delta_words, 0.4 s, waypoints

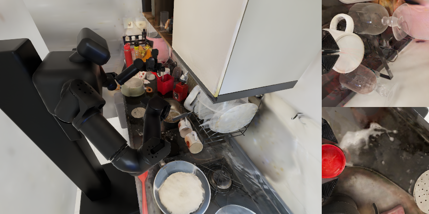R -37 767 649, -14 97 21, 59 -9 80, 53. L 16 660 1223, 36 60 71, 93 -21 -29, 7. Camera 837, 0 67 74, 100 0 0

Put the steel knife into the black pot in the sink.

R right 2 down 13 away 36 tipnear 2 ccw 16 tipright 6 close 19 L left 6 up 24 near 2 tipaway 5 cw 1 close 7
